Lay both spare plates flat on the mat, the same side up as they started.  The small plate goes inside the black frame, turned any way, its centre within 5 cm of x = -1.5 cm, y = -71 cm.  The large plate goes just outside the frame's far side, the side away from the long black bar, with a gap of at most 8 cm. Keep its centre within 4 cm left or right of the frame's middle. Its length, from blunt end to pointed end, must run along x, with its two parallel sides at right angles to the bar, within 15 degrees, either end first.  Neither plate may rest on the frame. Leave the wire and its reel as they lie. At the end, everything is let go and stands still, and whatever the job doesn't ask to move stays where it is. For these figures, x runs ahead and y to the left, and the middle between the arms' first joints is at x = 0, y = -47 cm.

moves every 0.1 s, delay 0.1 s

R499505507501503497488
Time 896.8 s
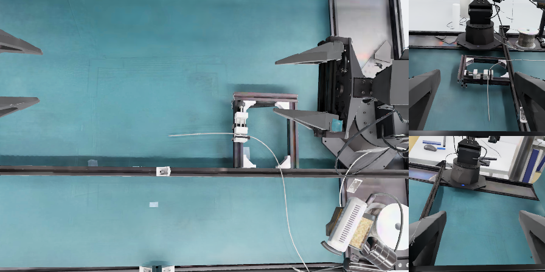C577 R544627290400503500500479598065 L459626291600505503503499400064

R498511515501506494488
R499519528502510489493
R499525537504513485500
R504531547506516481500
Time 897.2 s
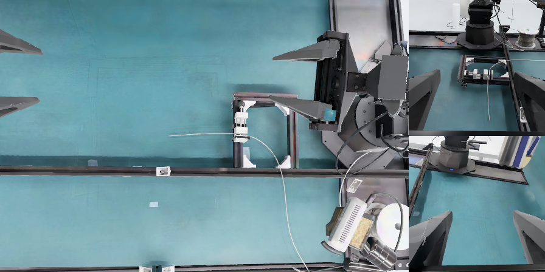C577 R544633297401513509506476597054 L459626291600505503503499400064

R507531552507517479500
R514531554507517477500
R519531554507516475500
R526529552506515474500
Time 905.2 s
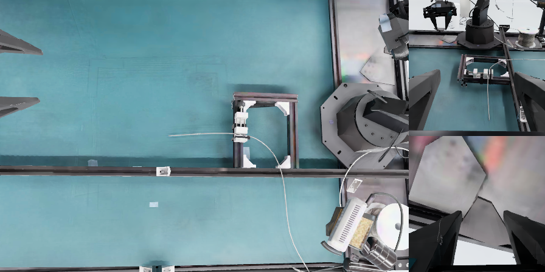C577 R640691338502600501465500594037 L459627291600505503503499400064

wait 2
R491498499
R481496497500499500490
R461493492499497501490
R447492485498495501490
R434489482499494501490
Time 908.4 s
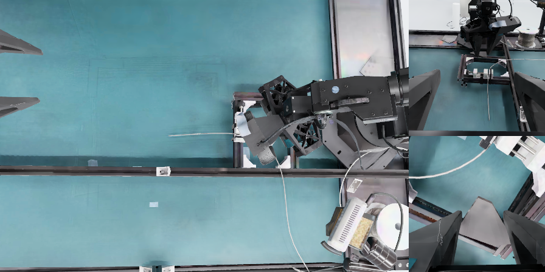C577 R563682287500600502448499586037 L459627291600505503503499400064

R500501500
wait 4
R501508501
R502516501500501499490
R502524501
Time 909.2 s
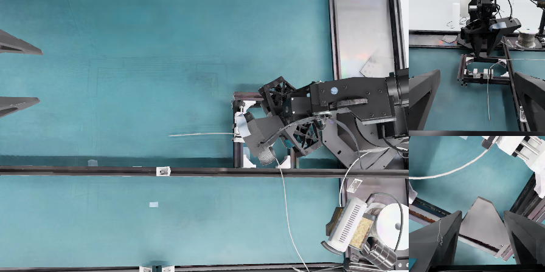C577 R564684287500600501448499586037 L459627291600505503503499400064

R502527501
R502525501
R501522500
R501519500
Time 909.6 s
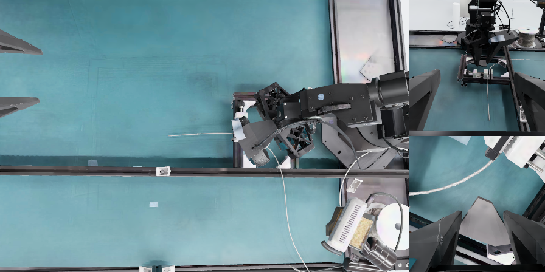C577 R564693287501600501448499586037 L459627291600505503503499400064

R501516501
R501513501
R500510500
R501509500
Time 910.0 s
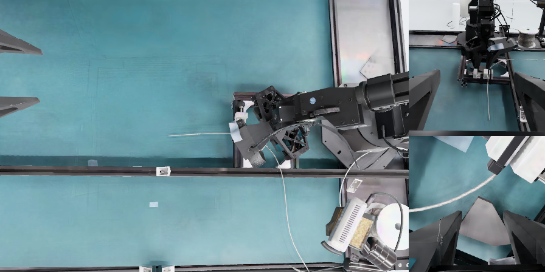C577 R564698287501600501449499586037 L459626291600505503503499400064

R501507500
R501504500
R502502501
R501501501500500500514
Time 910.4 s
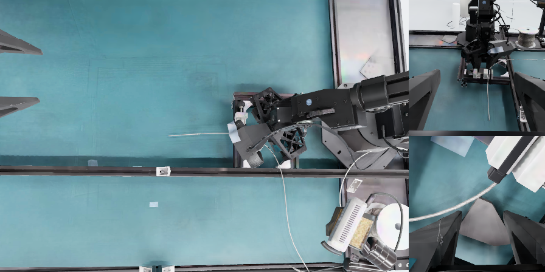C577 R564700287501600501449499586037 L459626291600505503503499400064

R502501500500500500508
R502501500500500500505
hold
hold
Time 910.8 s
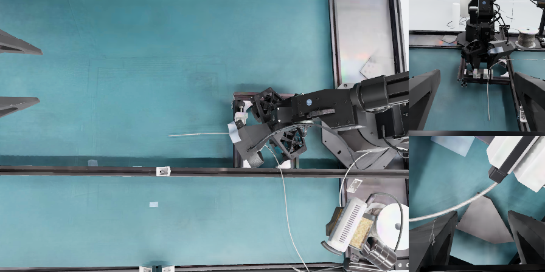C577 R564700287501600501449499586045 L459626291600505503503499400064

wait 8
R500490500
R499481500
R499464500
R496450500
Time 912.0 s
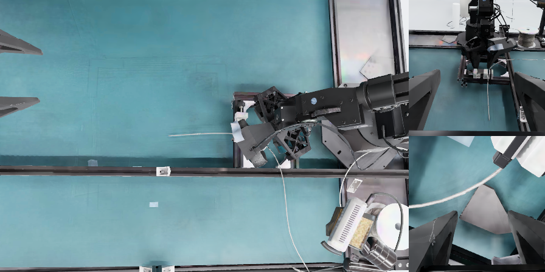C577 R566697287502600501449500586044 L459626291600505503503499400064

R497438507500506500500
R500433515500513499500
R509451537500519498521
R516472556500521498521
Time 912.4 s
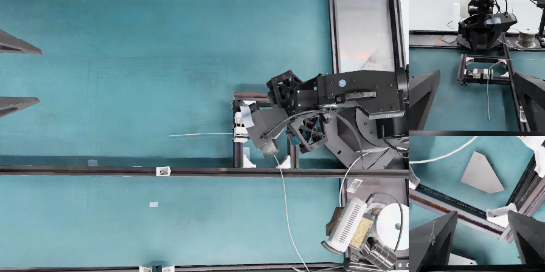C577 R567678290504600501456501590048 L459626291600505503503499400064

R521489568500522497512
R522494570500522497500
R529498567501522498500
R535502564501522497500
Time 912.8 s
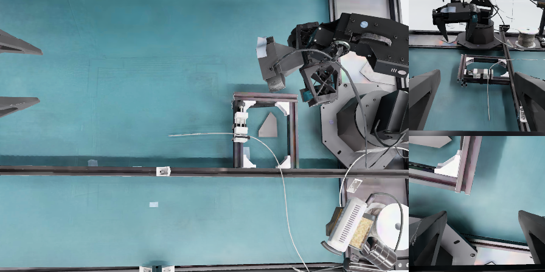C577 R576674312508600499482502598064 L459626291600505503503499400064

R546506553500522497500
R555509545500522496500
R564512529500522496500
R569516516500521496500
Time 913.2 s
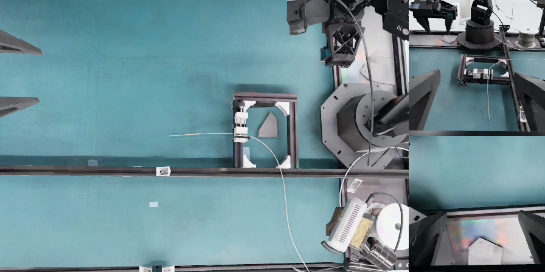C577 R592676330511599497509502600064 L459626291600505503503499400064

R571517507500521496500
R572517502500521496500
R562522499499519496500
R551527499500518497500
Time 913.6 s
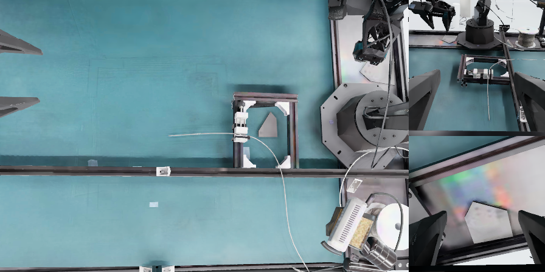C577 R617682333515599494535500594064 L459626291600505503503499400064

R531529499499512498500
R518527499499507498500
R507522499
R503517499
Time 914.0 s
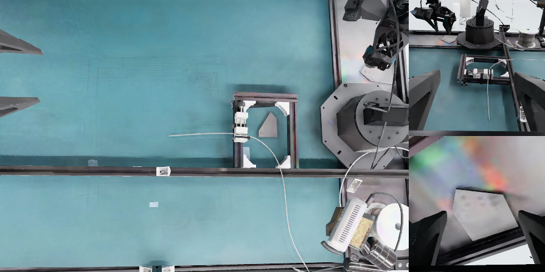C577 R628691334516598492547499588064 L459626291600505503503499400064

R502510499
R501505498
R502502498
R502501499
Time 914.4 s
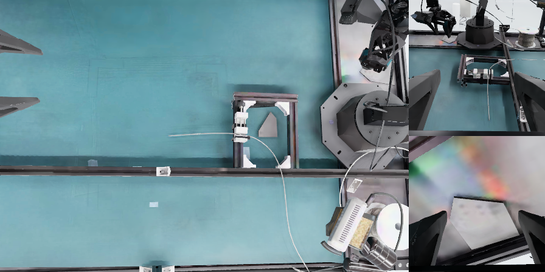C577 R628694334516598492547499588064 L459626291600505503503499400064

R502502498
R501501498
R501501499
hold
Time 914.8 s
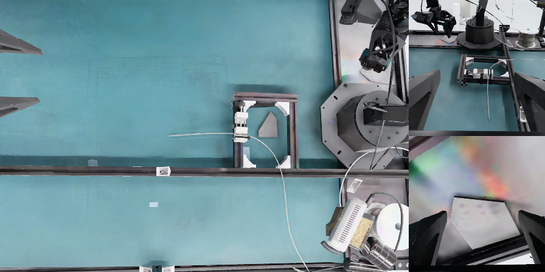C577 R628694333516598492548499588064 L459626291600505503503499400064

hold
hold
hold
R501507499
R502513498
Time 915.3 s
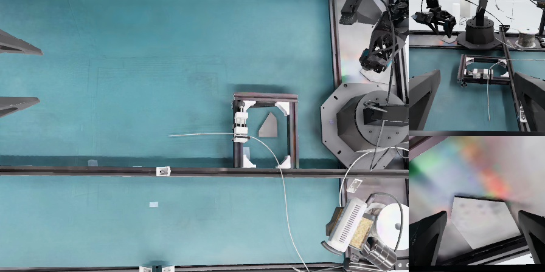C577 R628695333517598491548500588064 L459626291600505503503499400064

R503517496
R503517497500501500500
R503514498
R503511497
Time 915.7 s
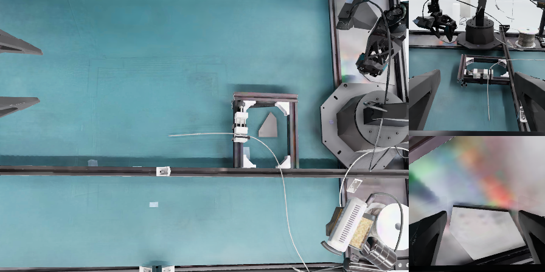C577 R629700333517598491549500587064 L459626291600505503503499400064

R504507497
R505505496
R504504496
R503504496
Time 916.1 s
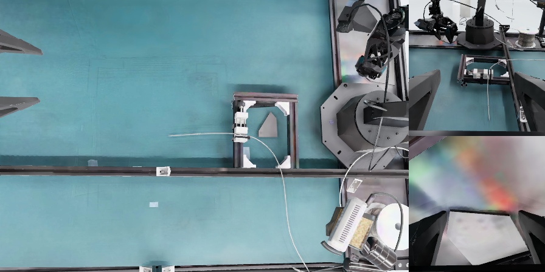C577 R631702332517598491550499587064 L459626291600505503503499400064

R502503497
R501502498
R501502498
R501502498
R501502498
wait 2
R501501498
R501501498
R500501498
R501501498500499501473
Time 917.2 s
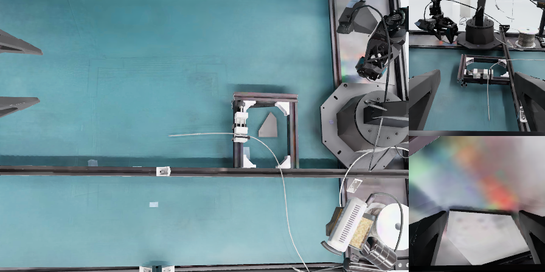C577 R631703332517598491550499587064 L459626291600505503503499400064

R500501498500499501473
R501501499500499500478
R501501499500499500478
R501501499500499500478
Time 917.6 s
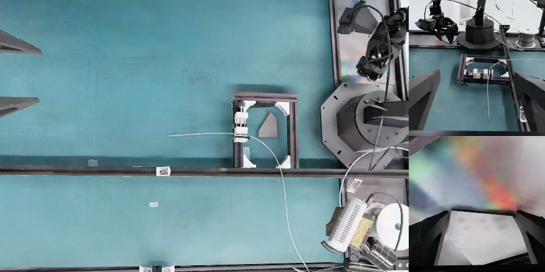C577 R631703332516598491550500587060 L459626291600505503503499400064

R499495500
R498489500
R495475507
R494464514
R494472515
R496485510
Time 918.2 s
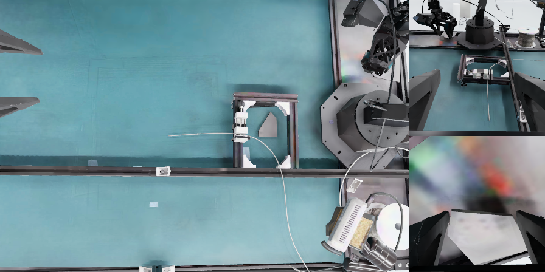C577 R630695332516598489551501586060 L459626291600505503503499400064

R497494506
R498496506
R498496507
R499496507
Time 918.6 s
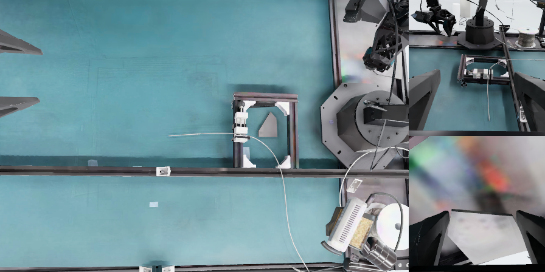C577 R630694333516598489550501586060 L459626291600505503503499400064

R499497505
R499498503
hold
hold
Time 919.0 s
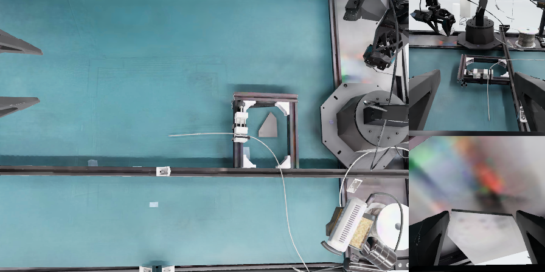C577 R629693334516598491549500587060 L459626291600505503503499400064

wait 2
R494498502500504500490
R488496503500508500490
R476492505499516500490
R467490507499521500490
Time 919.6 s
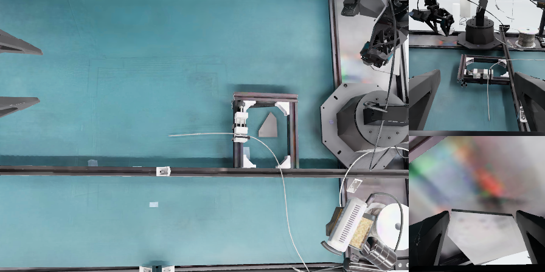C577 R626692335516598490555499583060 L459626291600505503503499400064

R457489507498525500490
R452488507498528500490
R448490506498530500490
R446493505498531500490
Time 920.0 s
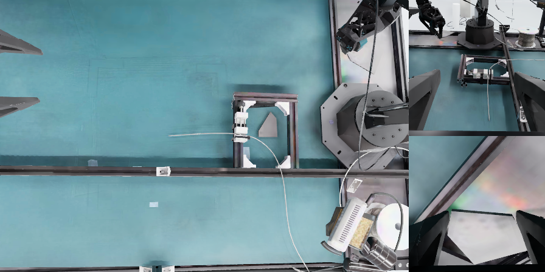C577 R611687338511598485579500561060 L459626291600505503503499400064

R446497502499531500490
R445500500499531500490
R446504497499530500490
R446507495498531500490
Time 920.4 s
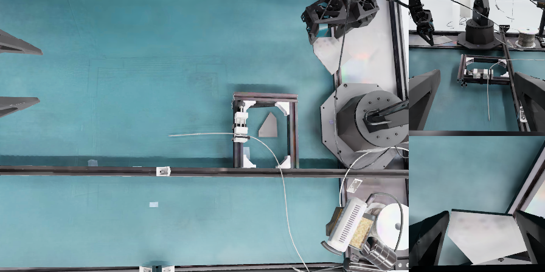C577 R591686339504598481597501525060 L459626291600505503503499400064

R448509494499530500490
R449510494499530500490
R457513495500526500490
R464515496500522500490
